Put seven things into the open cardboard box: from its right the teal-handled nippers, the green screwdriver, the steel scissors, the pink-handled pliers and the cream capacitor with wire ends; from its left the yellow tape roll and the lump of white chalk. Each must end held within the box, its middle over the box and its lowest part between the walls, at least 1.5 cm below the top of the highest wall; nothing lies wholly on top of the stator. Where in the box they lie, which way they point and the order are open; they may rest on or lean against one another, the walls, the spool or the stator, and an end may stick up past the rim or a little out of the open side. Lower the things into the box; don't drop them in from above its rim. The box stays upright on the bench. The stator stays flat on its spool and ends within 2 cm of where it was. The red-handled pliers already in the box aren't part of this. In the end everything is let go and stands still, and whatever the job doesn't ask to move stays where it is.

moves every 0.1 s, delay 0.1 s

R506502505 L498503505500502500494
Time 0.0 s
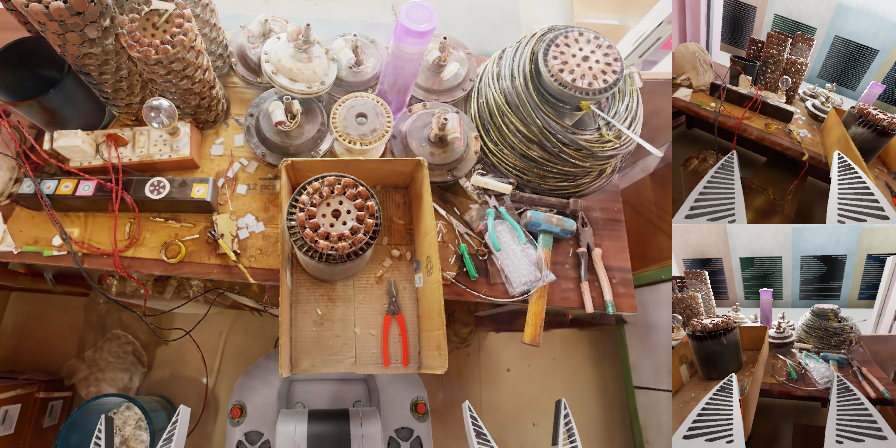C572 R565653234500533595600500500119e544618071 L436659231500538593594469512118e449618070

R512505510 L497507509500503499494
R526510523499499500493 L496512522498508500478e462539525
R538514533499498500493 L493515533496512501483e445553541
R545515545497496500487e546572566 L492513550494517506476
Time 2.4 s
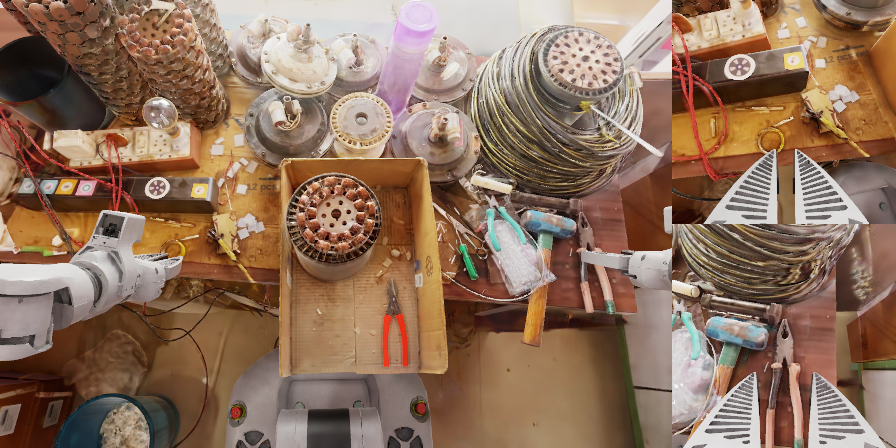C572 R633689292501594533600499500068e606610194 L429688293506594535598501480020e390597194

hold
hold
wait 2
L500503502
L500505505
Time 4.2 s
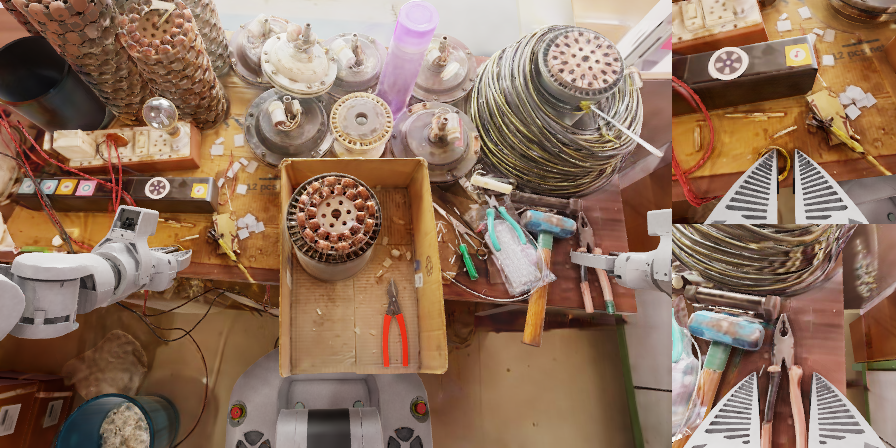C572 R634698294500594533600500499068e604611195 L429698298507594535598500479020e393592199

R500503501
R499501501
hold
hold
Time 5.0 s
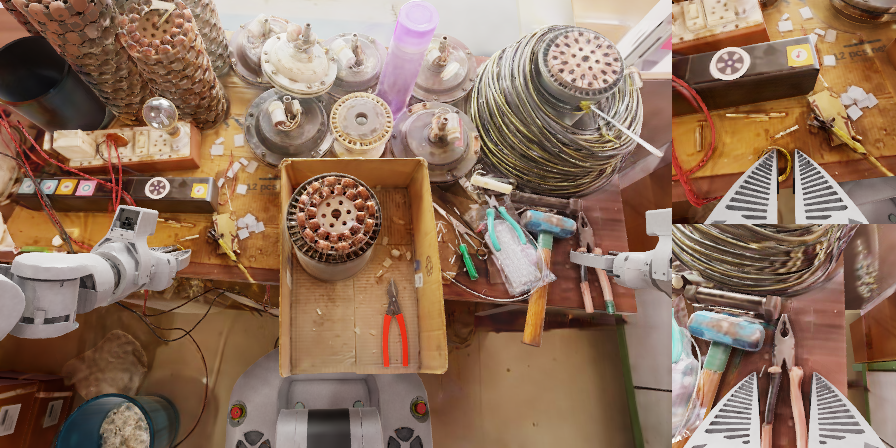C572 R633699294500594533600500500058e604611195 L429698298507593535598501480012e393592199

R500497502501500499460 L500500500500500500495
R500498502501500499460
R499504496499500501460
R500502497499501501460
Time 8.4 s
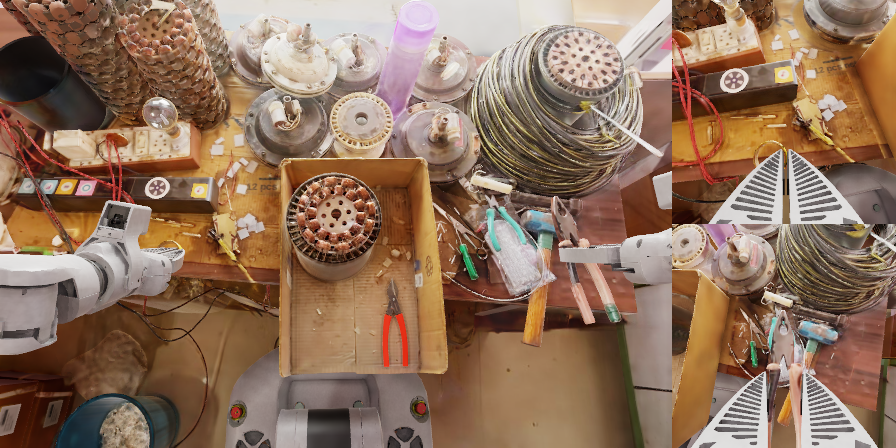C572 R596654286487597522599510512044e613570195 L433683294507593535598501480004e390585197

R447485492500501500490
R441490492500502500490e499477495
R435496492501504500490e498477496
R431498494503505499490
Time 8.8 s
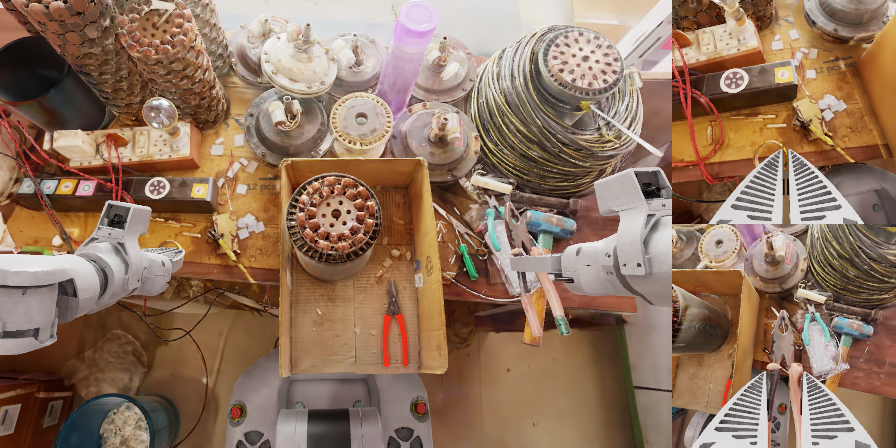C572 R573650281486597521599512508044e612564195 L433683294507593535598501480004e390585197

R432510491503506498490
R434520488502506498490
R438532487502507497490
R442543485501508497490
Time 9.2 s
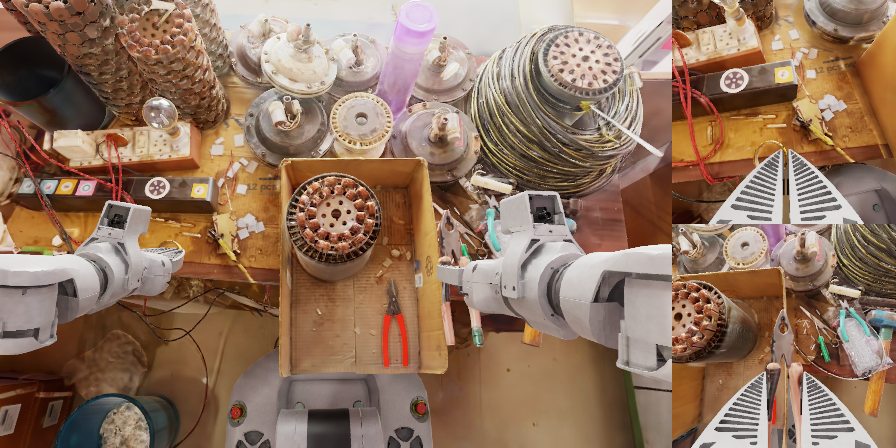C572 R546654278490596526599510499043e609559197 L433683294507593535598501480004e390585197

R449555483501509496490
R455561484501509495490e465515532
R462564485501508495490
R470567485501508495490
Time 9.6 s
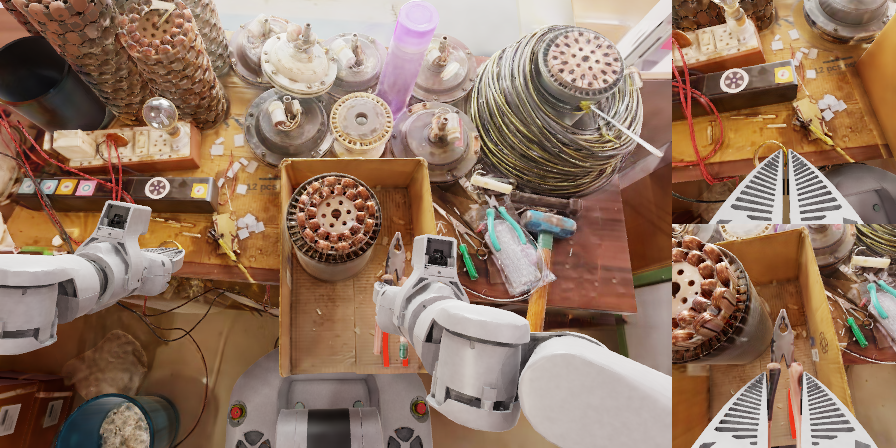C572 R525676274500595531599505484043e596564209 L433683294507593535598501480004e390585197

R480560486501507495490
R485551488501505496490
R491535493501503497490
R495525494e488520505
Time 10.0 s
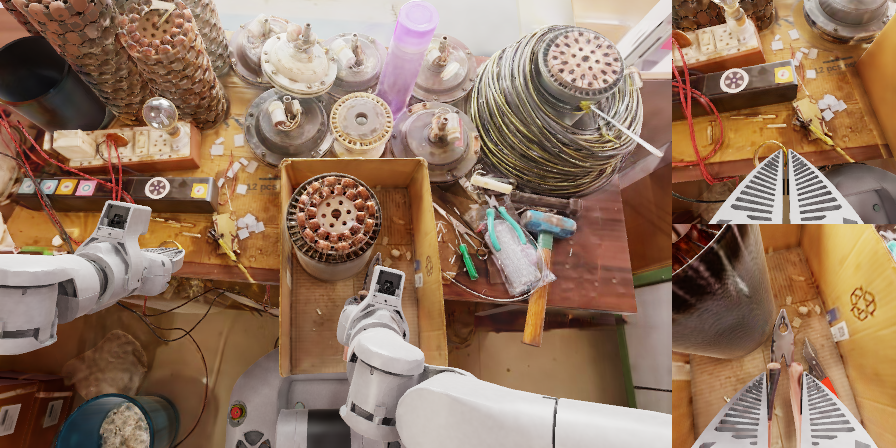C572 R520693270507595532597501476043e586573216 L433683294507593535598501480004e390585197

R498513498500500499514
R498506498500500499511
R497501501500499500511
R497502500
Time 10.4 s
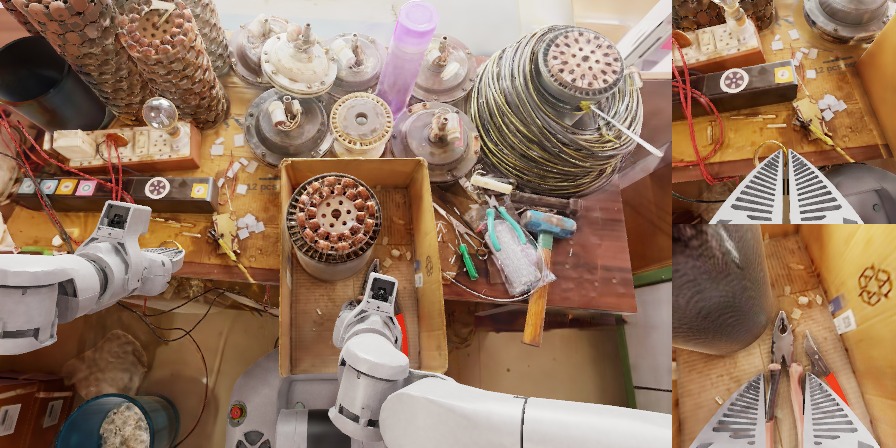C572 R520698269509594532597499474052e583577217 L433683294507593535598501480004e390585197

R497502499
R497501499
R498501499
hold
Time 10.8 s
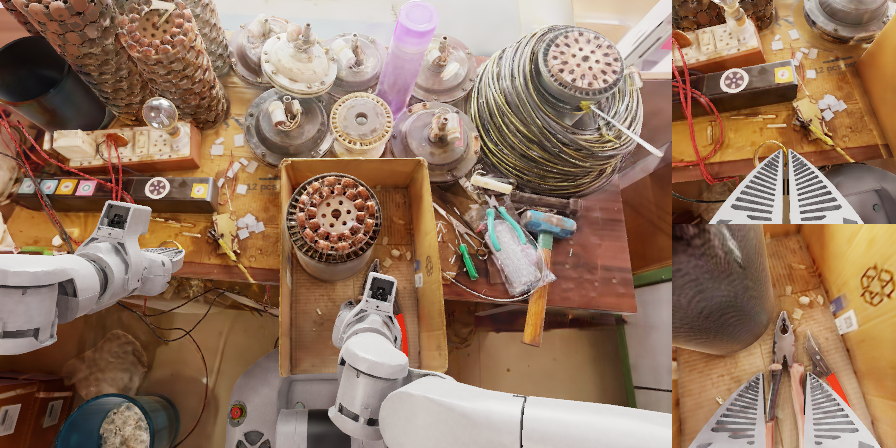C572 R519698269509594532597499475053e583577217 L433683294507593535598501480004e390585197

hold
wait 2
R501492501500498500500 L503494498501499496496
R502484501500496500500 L506487496501498493496
R506462506501491500500 L522478491501497493496
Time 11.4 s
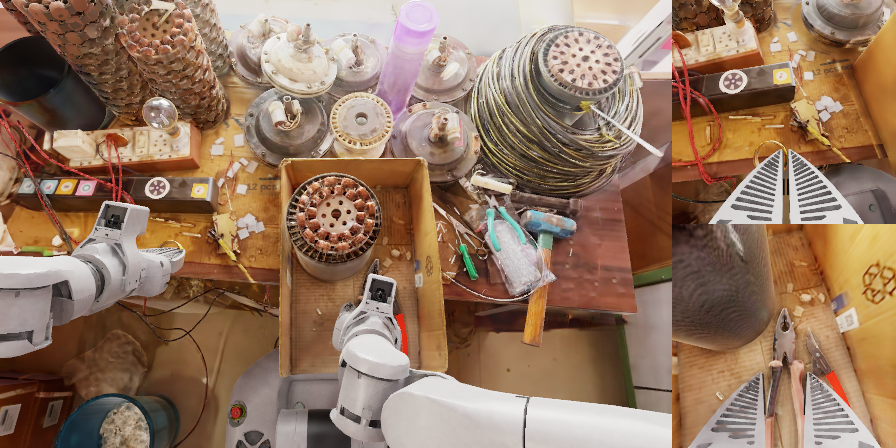C572 R519697268508595531597499477053e585576216 L434681294509593536598498480004e389584196

R510446509502487501500 L538472487501497493496
R520433514503484501500 L550469487502498494496e498485499
R528429515503483501500 L552469488502499496496e502482505
R541434519502484501493 L554464492502499498496
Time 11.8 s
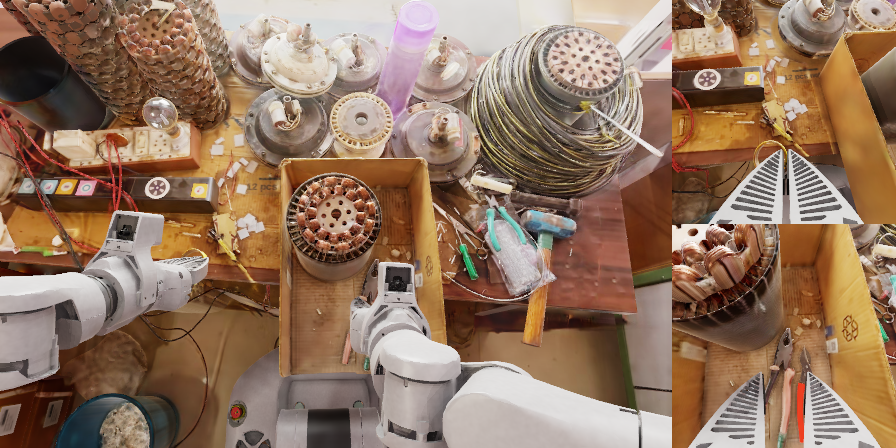C572 R523677271500594533600501497053e595564210 L450672287517592536598489483004e388580195

R551441521502486502493 L556466492
R564462523501490502488 L564469489
R571479523501494502493 L567459495504500499496
R571506522500496500490 L570469493504497500496
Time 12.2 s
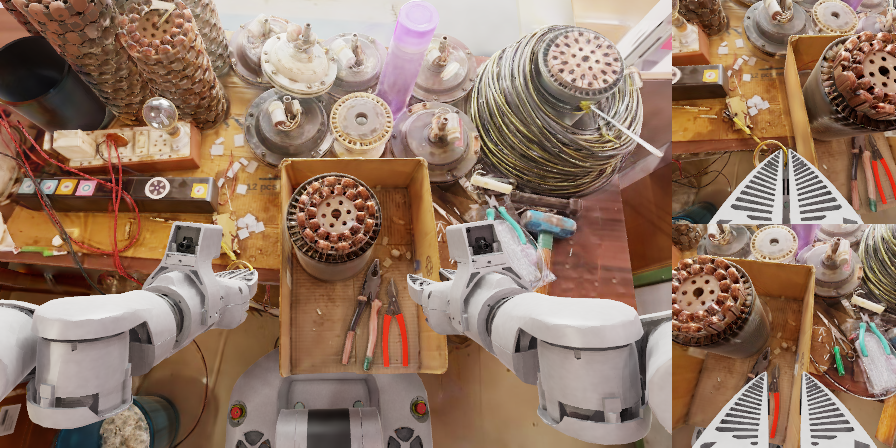C572 R543659279491594534598503517040e608558197 L473663280517592534598487485004e395568201

R566524521500497500494 L571487487503494501496
R552548514499497499494 L558514485502491503496
R540561509498497498500e504538503 L543539482501489505496e568481527
R523559505498497498500e500535506 L523557482500488506496e562501524
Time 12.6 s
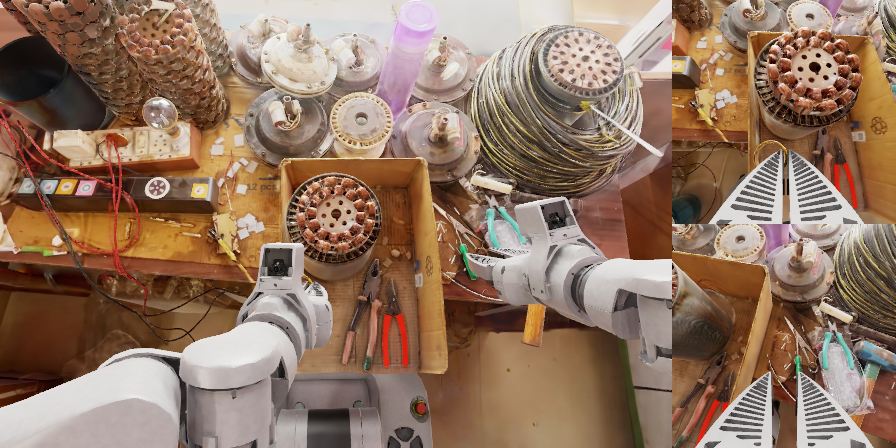C572 R568671289490593535597501525029e614567193 L496669272508593536600492499004e416555212

R515556500498498498500 L513559486500489506496
R506538501 L504556487499490505496
R502524501500499500500 L499550488499492504496e534522511
R502512500 L499533493499495502496e525511506
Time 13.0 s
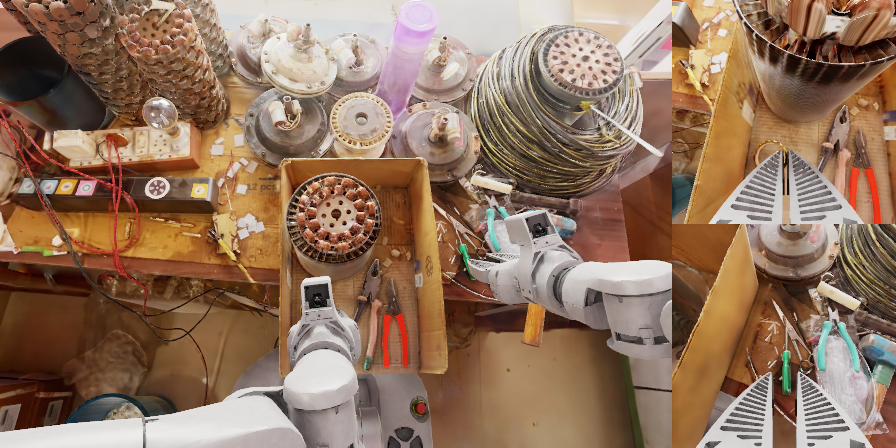C572 R571686289491594533596500527029e613575195 L498688268497593536599499511004e432559219

R502505500 L501520497500497501496
R501501501 L501509501501498500514
R501501501 L500505500500499500511
R501501501 L500501501500500500510e506495499
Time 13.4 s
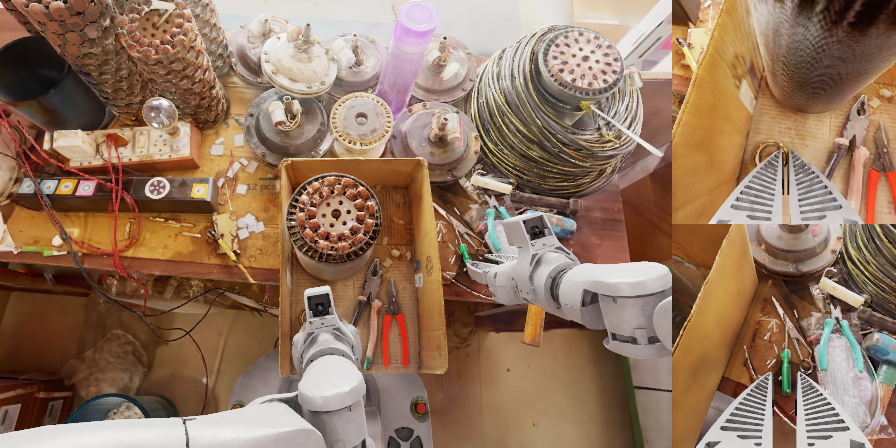C572 R571688289491594533596500527029e613576195 L498696266494593535599500516009e438562220

R501501501 Le506494499
L502498503
L502499503
hold
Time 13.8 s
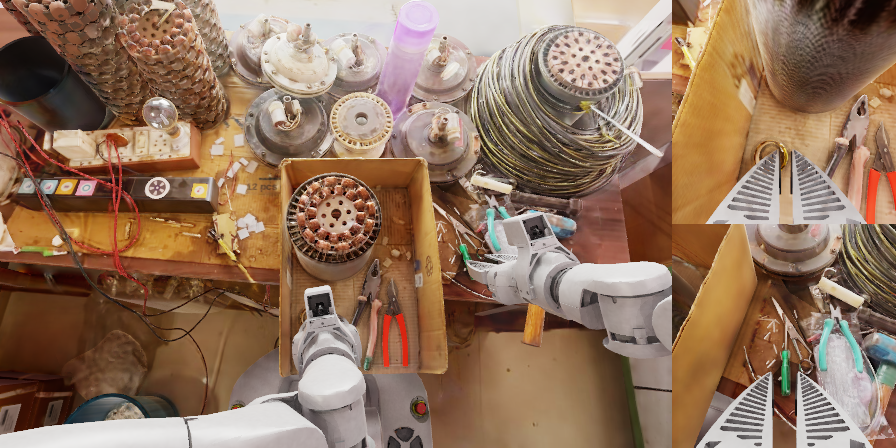C572 R572688290491594533596500527029e613576195 L498696266494593535599500516013e439561220

hold
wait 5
R500505502 L501492500500501500500
R499509504 L502484500500502500500
R499517504 L502464499501505499500
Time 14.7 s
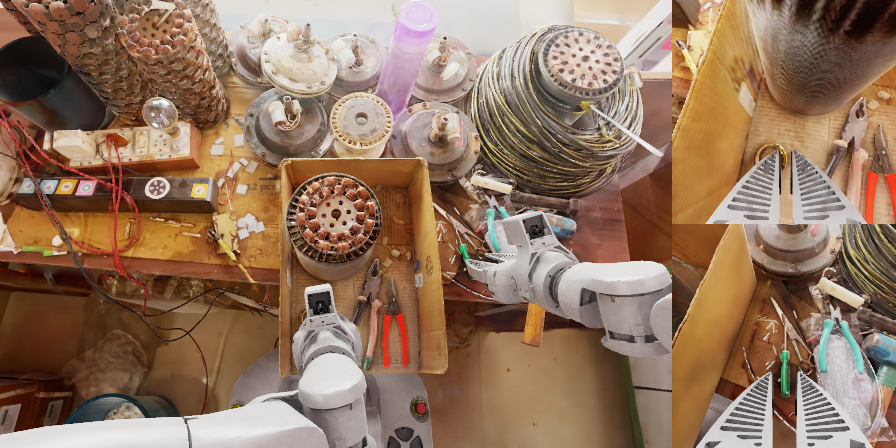C572 R572689290491594534596500527029e613576196 L498694267494593536599500515013e438559219

R499522505 L500448500501507499500
R499521503 L490435504502509500500
R499518502499501499500 L481429507503511500500
R500512501 L463436511503510500500
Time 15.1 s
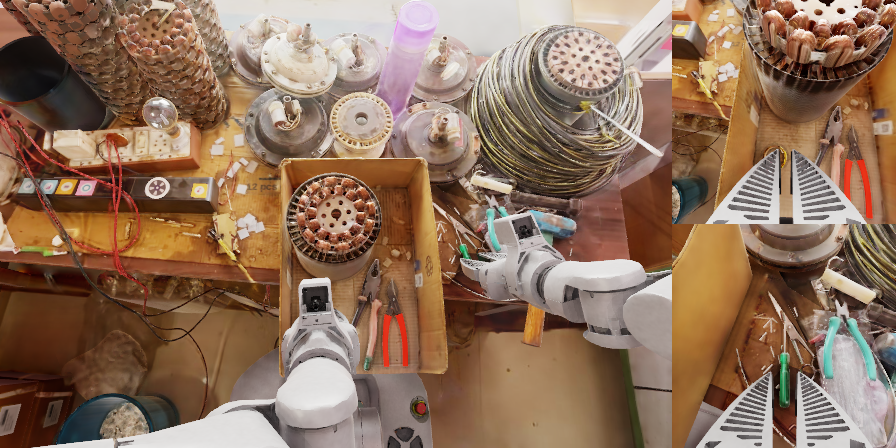C572 R572696292491594534596499527029e611579198 L497674267499593537600499504013e430547214

R498507500 L450445516502509499500
R498503500500500501494 L437462519502507500506e449477461
R498501500500500501494 L431475520502505500506e453486462
R499500500500500500474 L430486520502503500506
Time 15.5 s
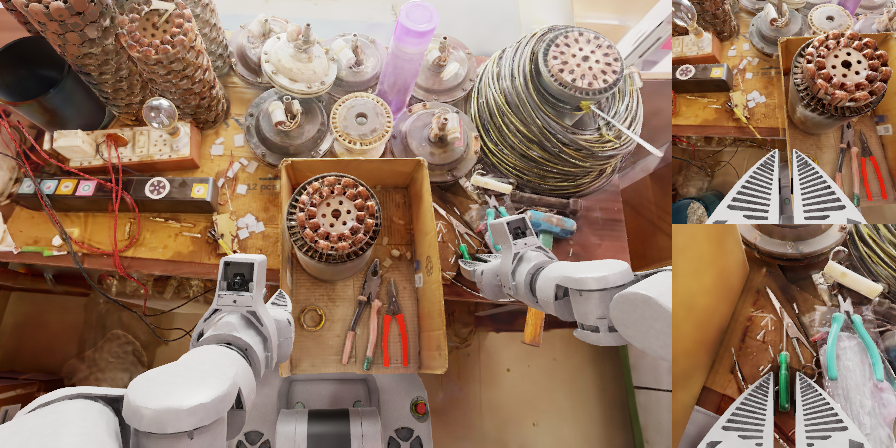C572 R571699292492594533596499526024e610581199 L476657272503592539600500492016e410536201

R500499500500500500478 L429495520502502499500
R500499500500500500489 L428505518501501499505
R500499500500500500489 L427510517501501500500
R500494500500500500489 L428514516500500500505
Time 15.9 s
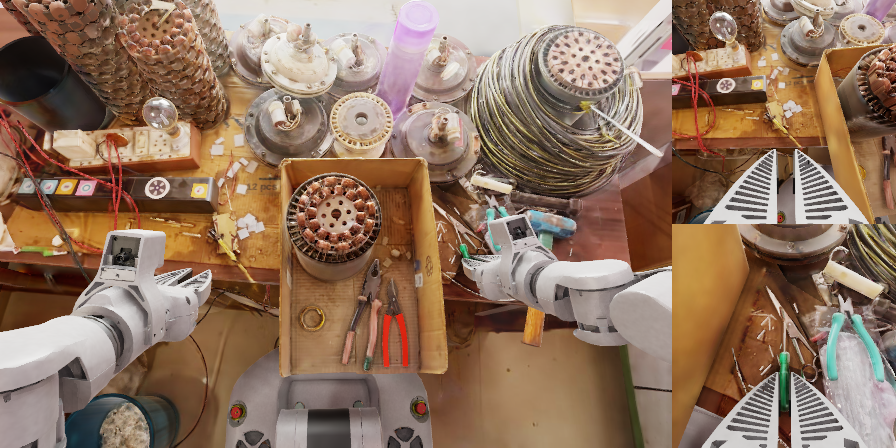C572 R571699292492594533596499526012e610581199 L448657280505591541599500488021e395539190

R500490500 L429517515
R499477501 L429520515500499500505e480525488
R498466501e505492494 L428523514e483525492
R498462503e506492494 L428528510499499500505
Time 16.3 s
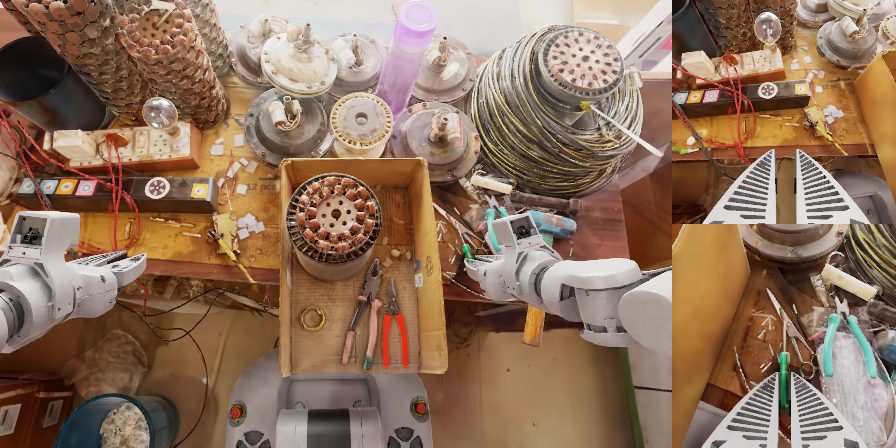C572 R571694292492594533596499527012e610579198 L420662288505590542599500488025e387546185

R501469499 L428528511
R500481500 L430527513499499501505
R498489502 L429529512
R498496500 L433530514500499501505e505522518
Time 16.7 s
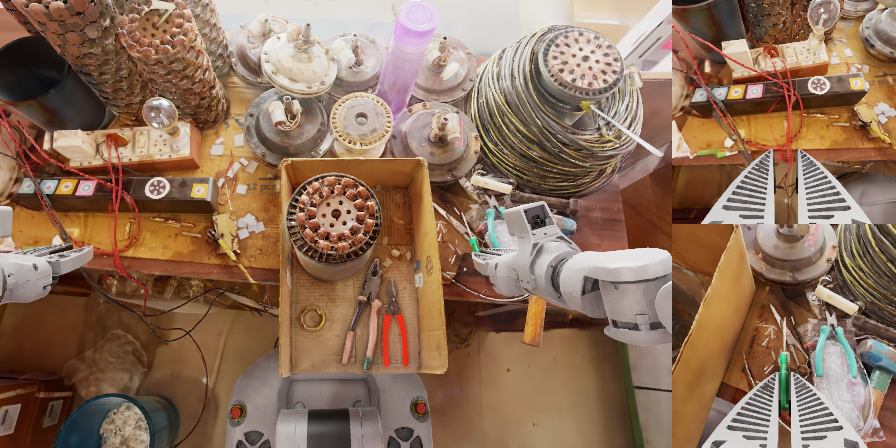C572 R572685292492594533596499526012e612577197 L389673295505590542599500488029e386554188

R498496500 L435531515e508528523
R499496501 L447536508499499500500
R499496501 L457536505
R499497501 L475526506500500501500
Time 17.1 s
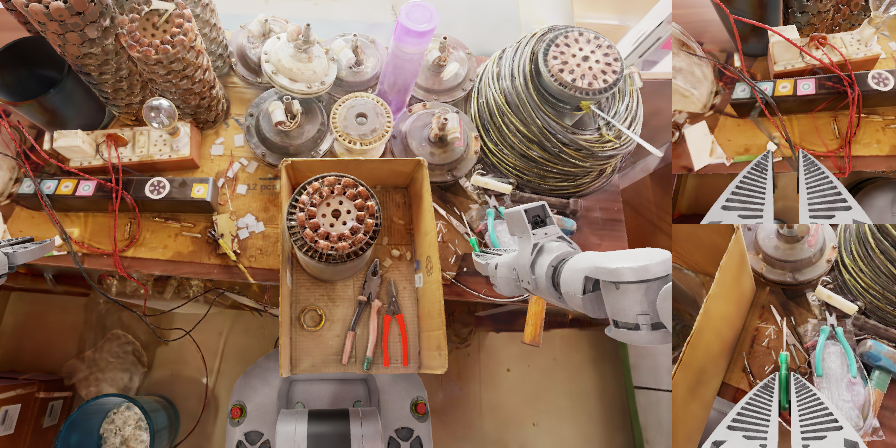C572 R572685292492594533596499526012e612576197 L368684301505590544599499489031e390562196

R499498500 L486521503
L496512500
L499505499
hold
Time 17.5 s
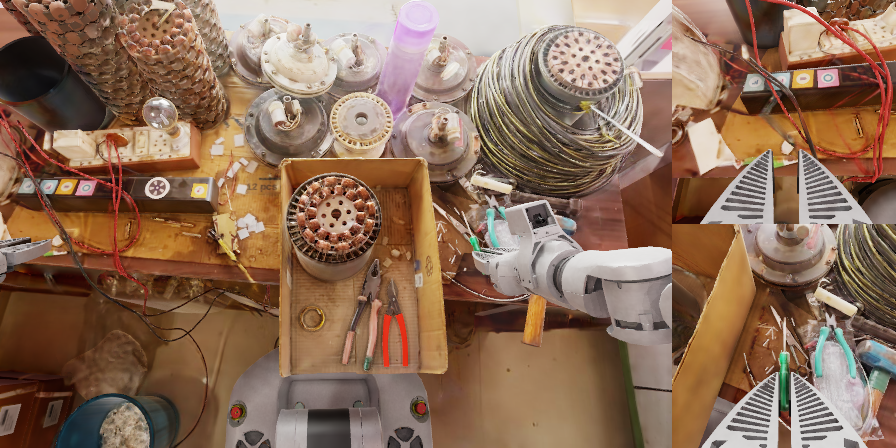C572 R572684292492594533596499526012e612576197 L364689301504590543599501489031e393567200

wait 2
R497494497
R495488495500501500490
R490473489500503501490
R484461483499504501490
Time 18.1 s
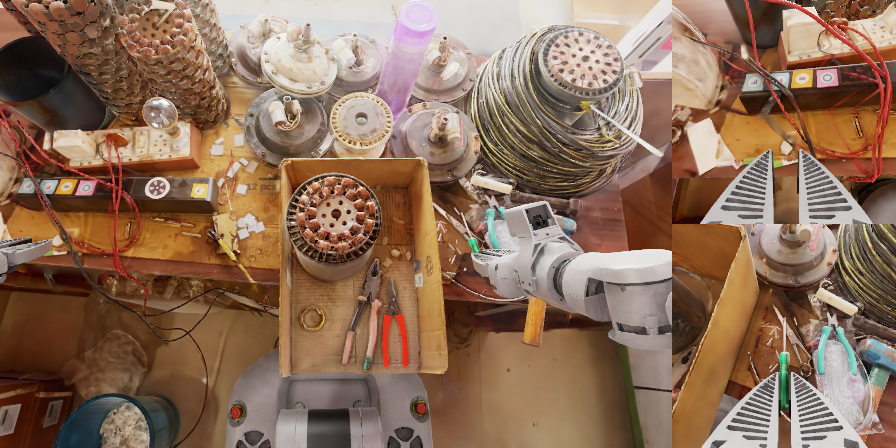C572 R569680289492594532597500524012e613574196 L365689301504590543599501489031e393567200

R473453477500504502490
R465451474500504502490e507487489
R454462472500505503490e504490494
R448477470500505503490
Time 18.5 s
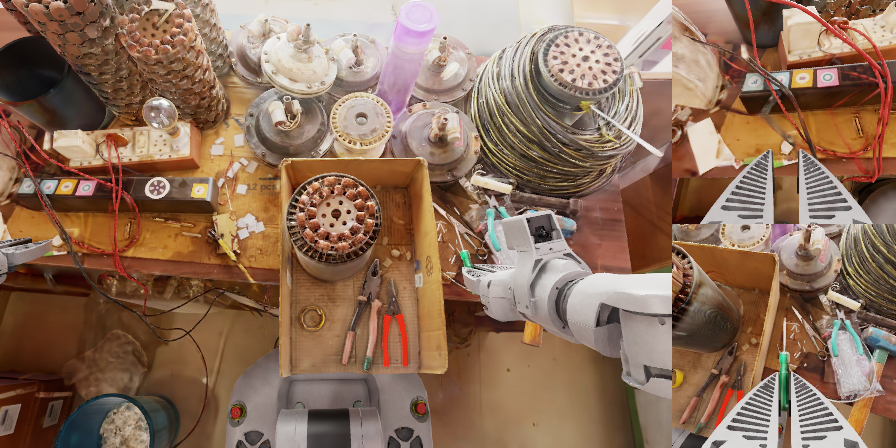C572 R557664279491595531598503519012e614569193 L364689301504590543599501489031e393567200

R442495471500504503490
R440509474500504503490
R440524475500504502490
R441533475500503502490
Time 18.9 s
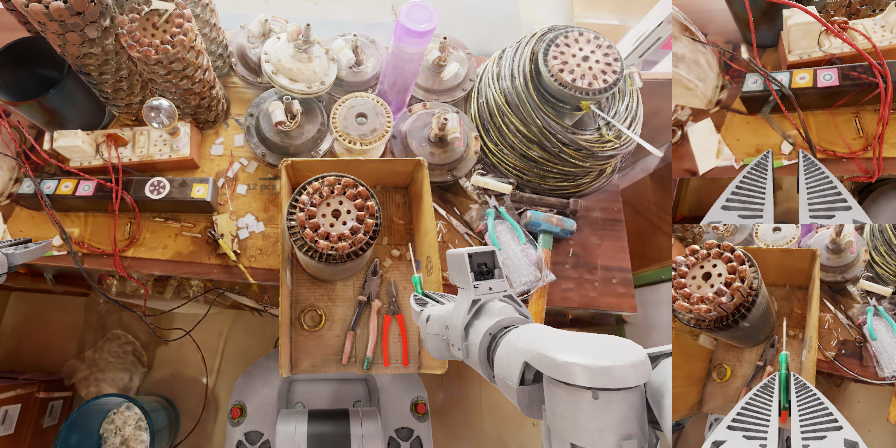C572 R531663268489594533599508512012e610567198 L364689301504590543599501489031e393567200

R444542475499505500490e467502533
R447547475499507499490e456504538
R454551479500509496490
R461556480500511495490
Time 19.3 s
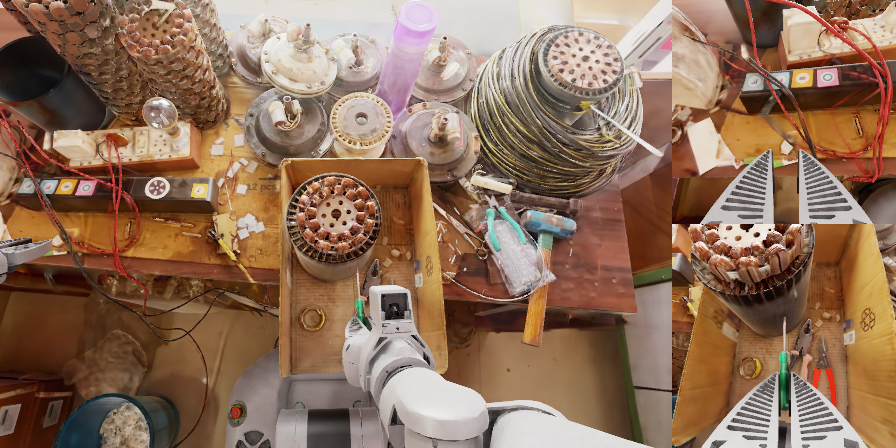C572 R513676261491594534600508503012e598569208 L364689301504590543599501489031e393567200

R471552483499511495490
R480546486499510495490e449523520
R488533491499507496490e460510513
R493522495500504497490
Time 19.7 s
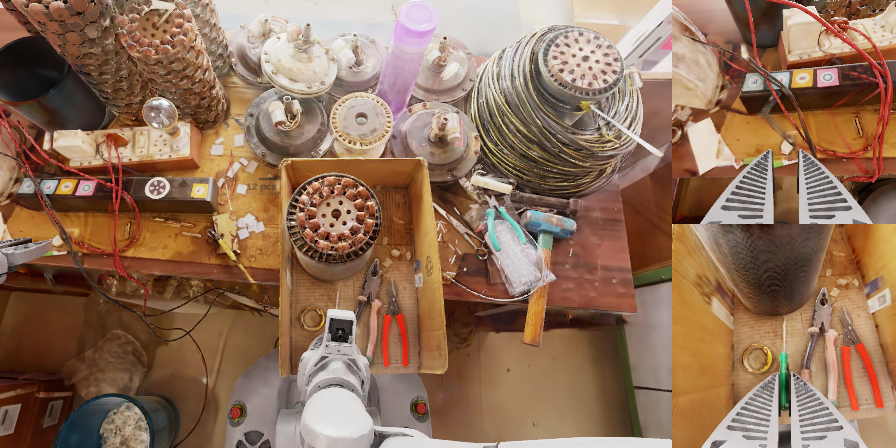C572 R503693256502594534599501489012e580578218 L364689301504590543599501489031e393567200

R498511498500502498514
R502508497500501499511
R503505498500501499510e495495501
R502505499e495495501
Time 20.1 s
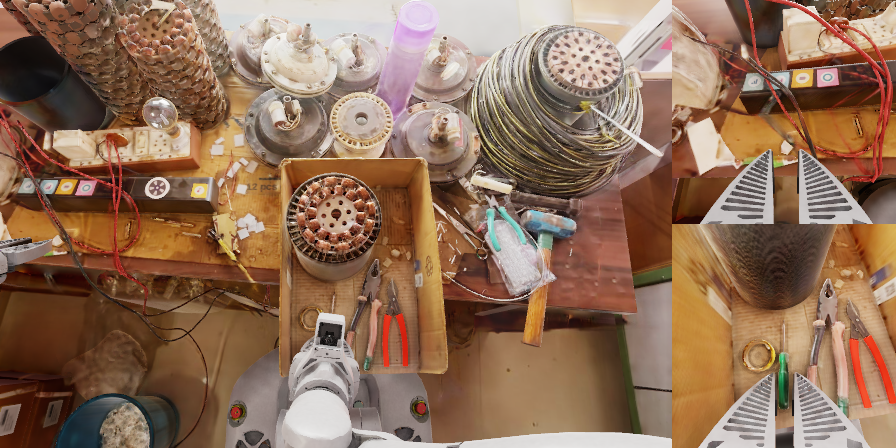C572 R502698255505594534599499486021e574579220 L364689301504590543599501489031e393567200

R501500502
R502501502
R503501501
R503502501
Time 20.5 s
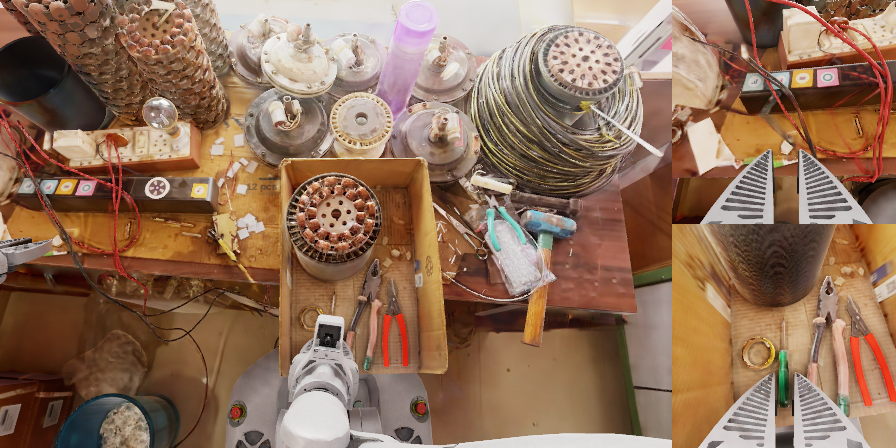C572 R502698255505594534599499486021e573578220 L364689301504590543599501489031e393567200

hold
hold
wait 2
R501493501501497500500
R502485502501494500500
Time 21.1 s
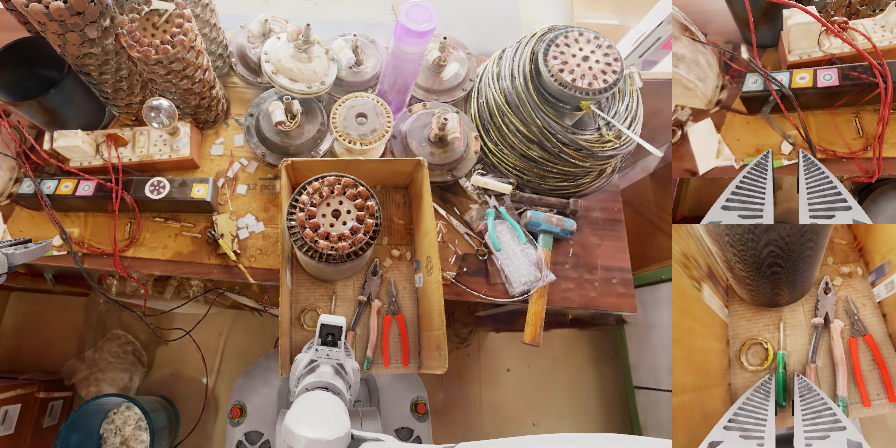C572 R502698255506594534599499486021e574577220 L364689301504590543599501489031e393567200

R510466511503488500500
R519453518504483500500
R533445527504484499509
R543444533503487499509e545452470
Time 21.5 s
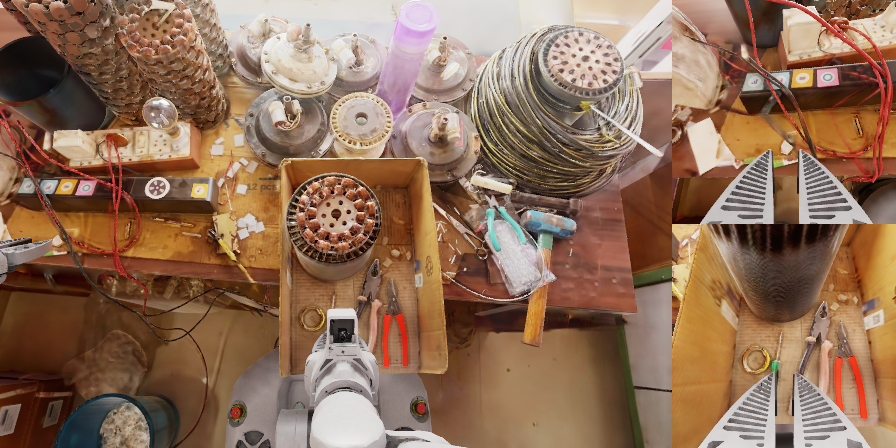C572 R507685259500593537600499503023e583566216 L364689301504590543599501489031e393567200

R550449538503491499512e542461467
R553452541503493499509
R557459541502495499512
R559463540502496499508
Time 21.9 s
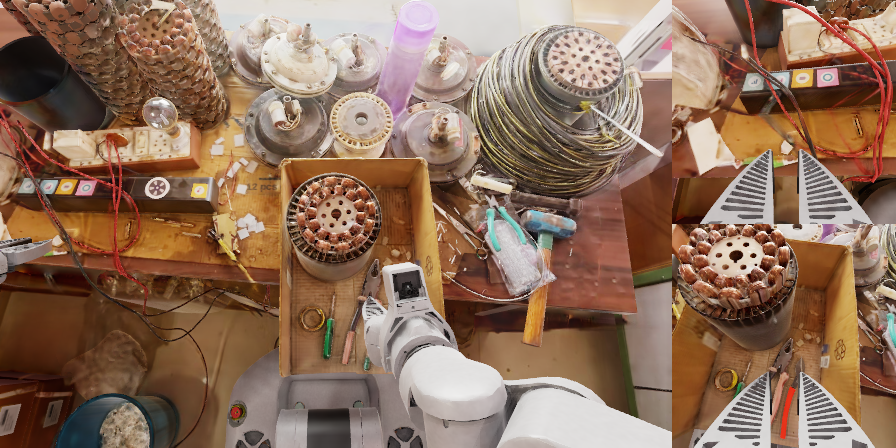C572 R527668272496592539599497516037e598553205 L364689301504590543599501489031e393567200

R561472540502497499511
R563479541501498499508
R565494541500498500510
R565506540500498500507e512526498
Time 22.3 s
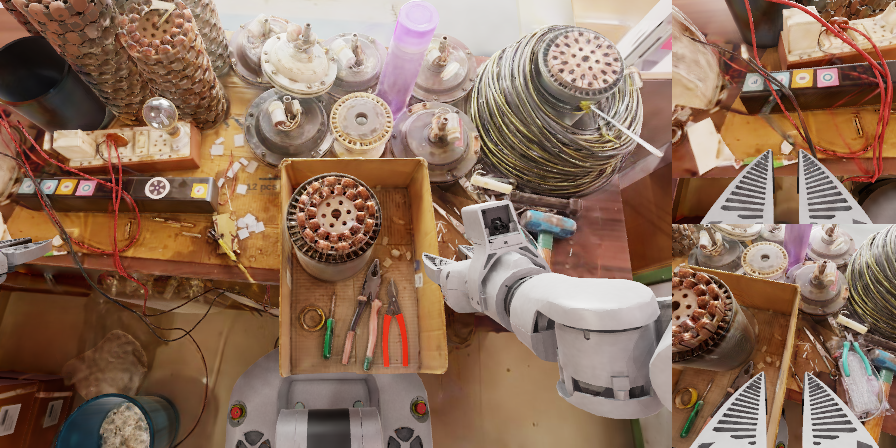C572 R553657292494591541598497522051e607554198 L364689301504590543599501489031e393567200

R562526534500499500508e509535503
R558541530499499501505
R551550527499498501500
R546553526499498501500
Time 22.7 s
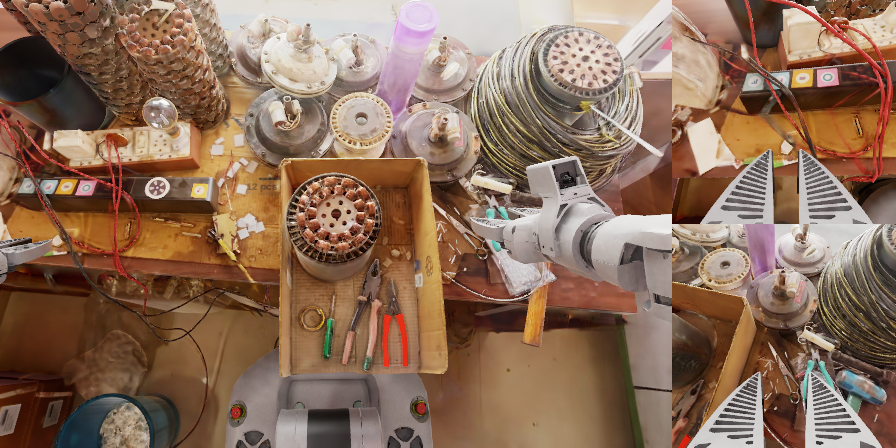C572 R573666305492590542597498524057e608563199 L364689301504590543599501489031e393567200

R535551520
R529546514499499500500
R518533508e494528507
R513524504e496522504
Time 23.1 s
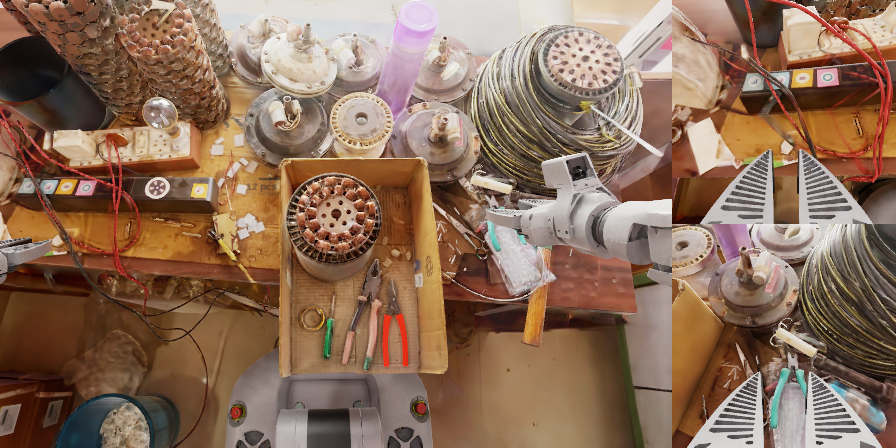C572 R586682314489590542597499526057e605573203 L364689301504590543599501489031e393567200

R506516498
R503509496
R500503498
R500502499
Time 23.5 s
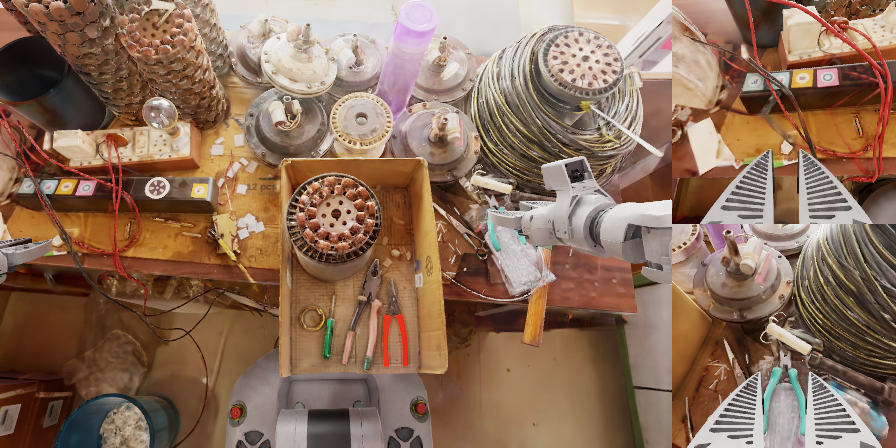C572 R588687315490590541597499526057e604578204 L364689301504590543599501489031e393567200

R500502499
R500502499
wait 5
L501505503
L501509505
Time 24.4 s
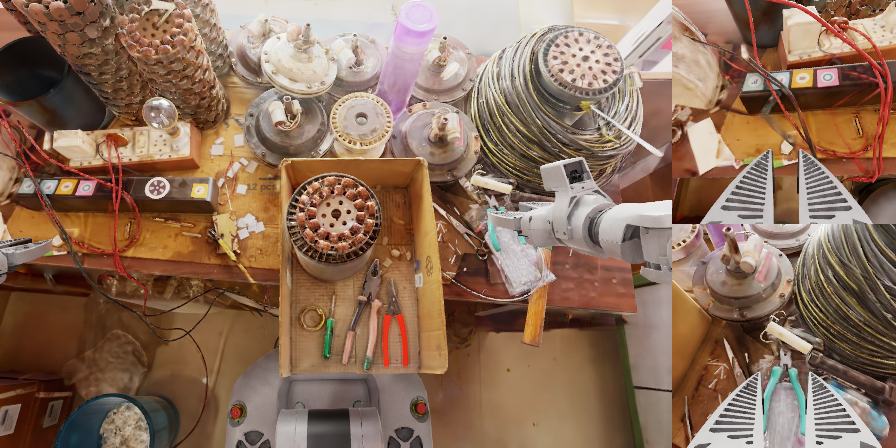C572 R588687314490591541597499526057e604579205 L364689301504590543599501489031e393568201

R499504503 L503514507
R498508507500501501500 L504517508
R498514508500502501500 L503516507
R497517508 L503514505
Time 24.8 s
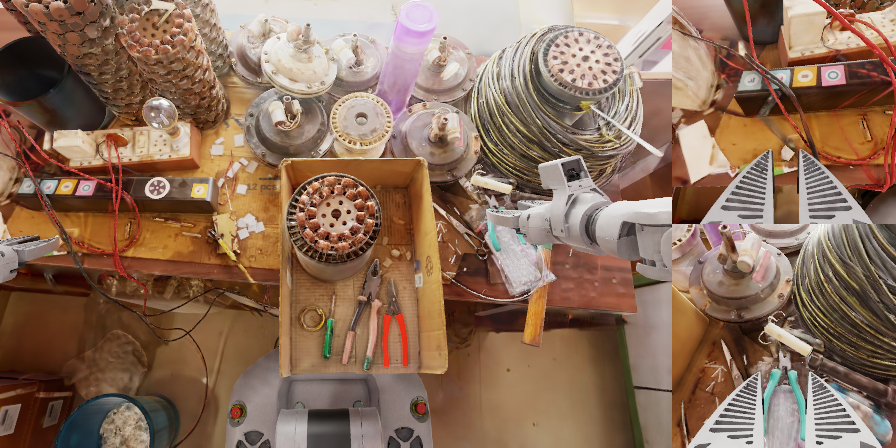C572 R588689316490591541597499525057e602580206 L365694304504590544599501489031e397572204

R495516506 L503510504
R495514505 L503508504
R496511504 L502506504
R497509503 L502505503
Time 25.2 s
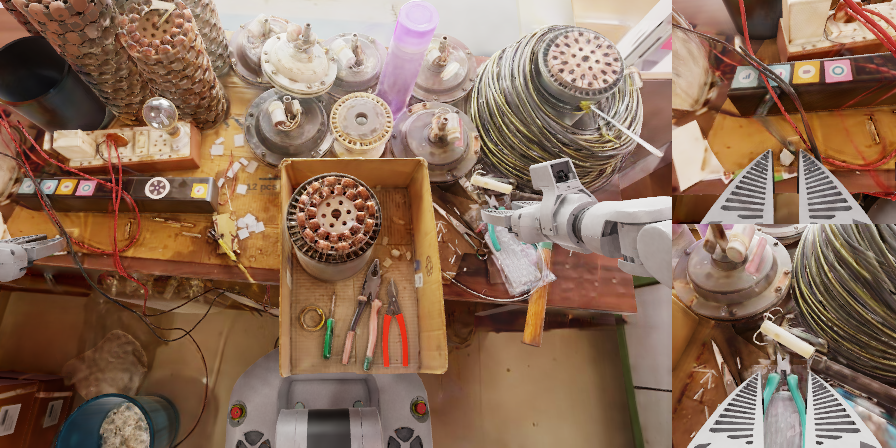C572 R588695318491591541597499525057e599585208 L365698306504590543599501489031e400577208

R497506503 L502503502
R497504503 L502501502
R497501502 L502500502
R498499502 L502499502
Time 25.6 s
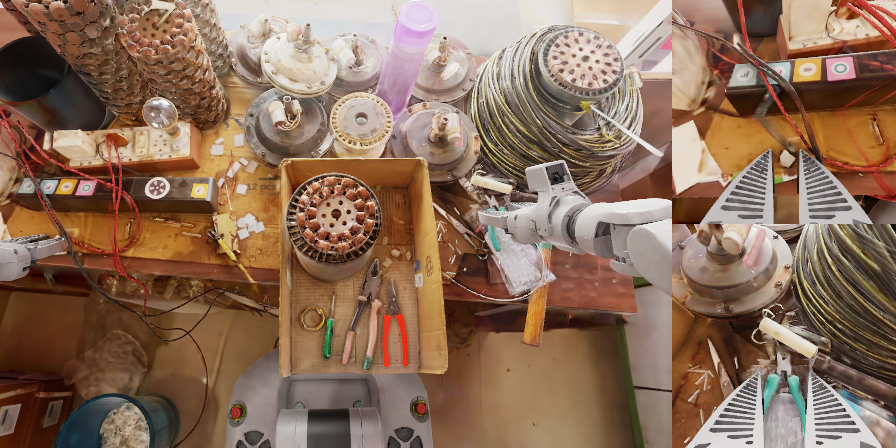C572 R588698318490591541597499525057e598587208 L365699306504590543599501489031e402579209

R498499502 L502499501
R499498503
R499498502
R498499501
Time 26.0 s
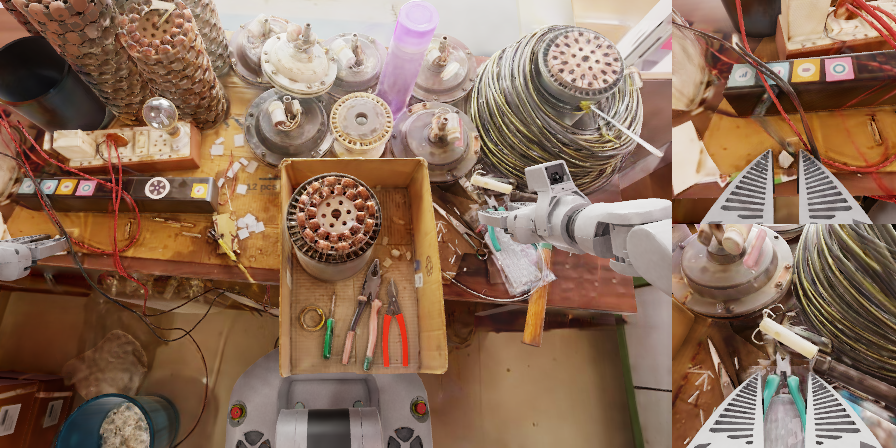C572 R587698318490591541597499525057e598587208 L365699306504590543599501489031e402579209

hold
hold
hold
hold
R500499501500501500460 L500500500500500499468
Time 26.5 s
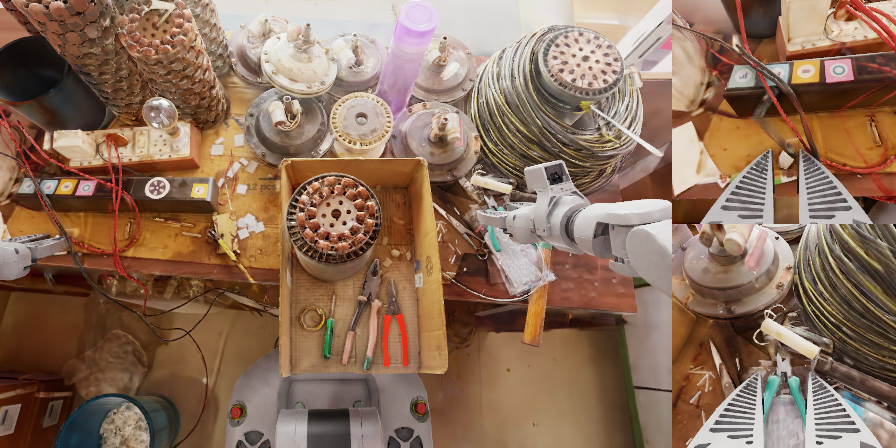C572 R587698318490591541597500525057e598587208 L366699306504590543599501489031e402579209

R500499501500501500460 L500500500500500499468
R500500500500500500460 L499501500500500500483
R500500499500500500460 L500501500500500500483
R500500499500500500460 L500501500500500500483
